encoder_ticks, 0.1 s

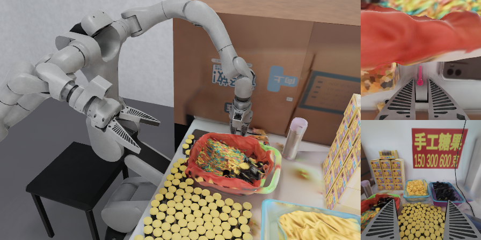R joints -130 -28 99 -168 135 -63 -39, 350 -332 378, 92 1 -38, 0 -100 -1, 119. L joints -28 11 154 -79 -65 30 -43, 544 233 21, -1 19 -98, -100 0 1, 30. Camera 670 -939 896, -28 78 -56, 94 34 0
567,1724,3176,135,3581,1332,1602,119,1729,2168,3804,1150,1304,2395,1558,30

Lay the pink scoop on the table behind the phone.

567,1724,3176,135,3581,1332,1602,119,1675,2173,3802,1119,1302,2400,1533,32
